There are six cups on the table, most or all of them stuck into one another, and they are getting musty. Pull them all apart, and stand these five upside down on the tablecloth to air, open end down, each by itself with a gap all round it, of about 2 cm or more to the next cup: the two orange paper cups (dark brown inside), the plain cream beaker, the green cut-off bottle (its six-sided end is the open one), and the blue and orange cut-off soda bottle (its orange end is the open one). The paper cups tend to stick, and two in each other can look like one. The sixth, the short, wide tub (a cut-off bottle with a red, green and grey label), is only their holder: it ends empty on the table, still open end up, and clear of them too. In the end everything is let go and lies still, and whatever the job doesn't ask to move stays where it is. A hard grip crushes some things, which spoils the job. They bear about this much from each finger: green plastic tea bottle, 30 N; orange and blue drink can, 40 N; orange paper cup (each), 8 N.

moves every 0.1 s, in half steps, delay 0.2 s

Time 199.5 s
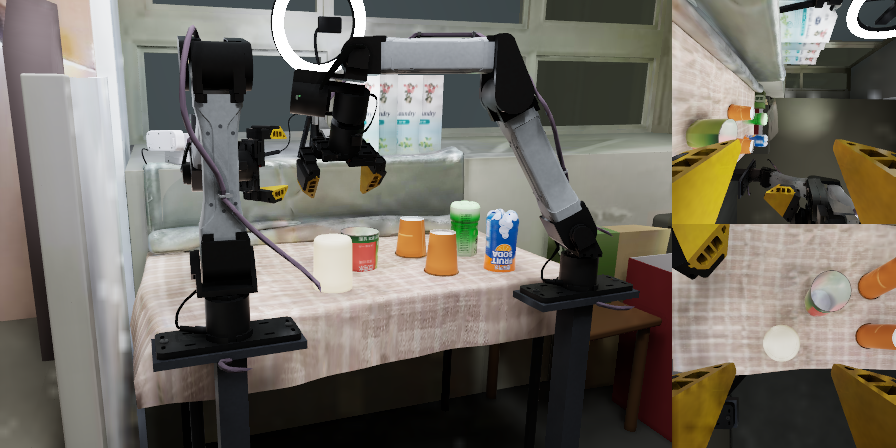C513 R498546500487591539594499535094 L471536532571501570499400503093

R498494500
R498494500
R498494500
R498494500
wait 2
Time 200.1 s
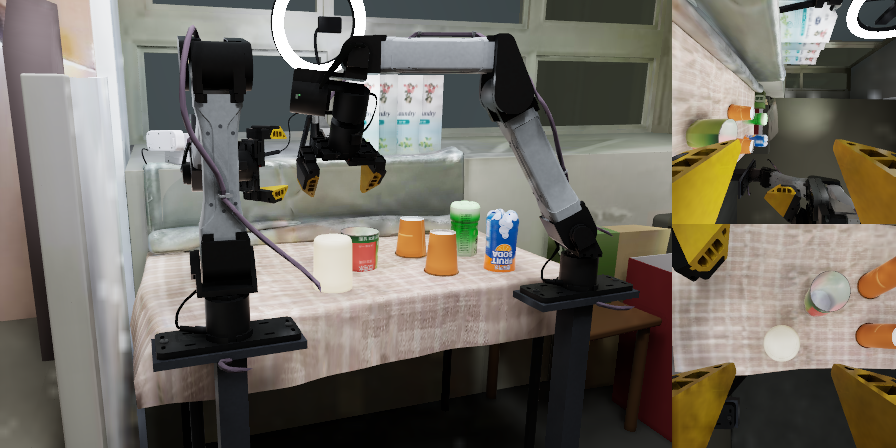C513 R498545500487591539594499534094 L471536532571501570499400503093

hold
hold
hold
hold
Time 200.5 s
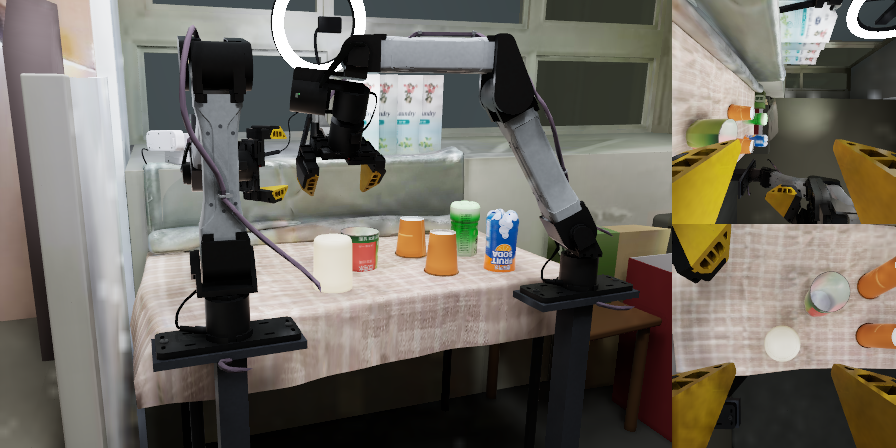C513 R498545500486591539594499534094 L471536532571501570499400503093

hold
hold
hold
hold
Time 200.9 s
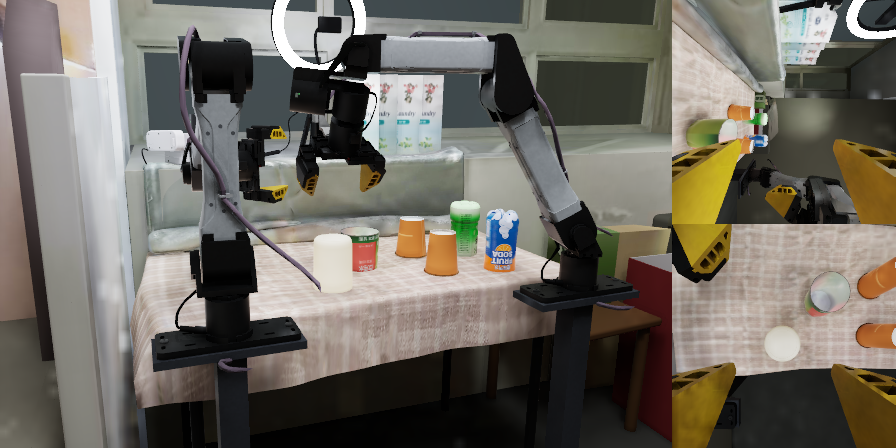C513 R498545500486591539594499534094 L471536532571501570499400503093

hold
hold
hold
hold
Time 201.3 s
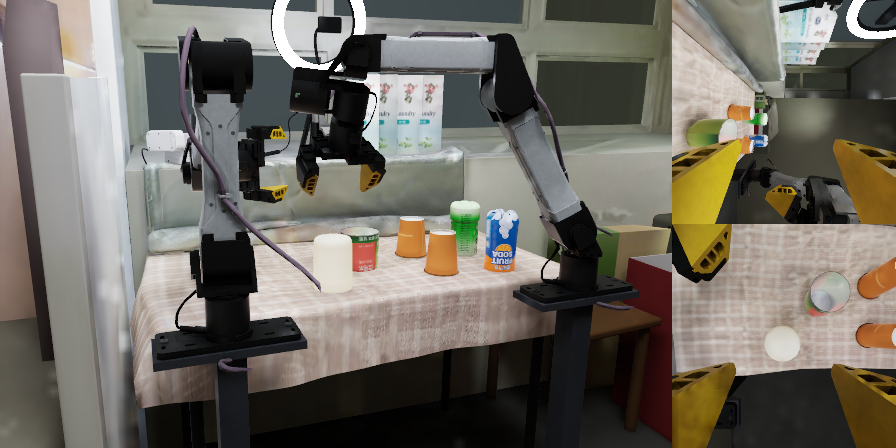C513 R498545500486591539594499534094 L471536532571501570499400503093

done
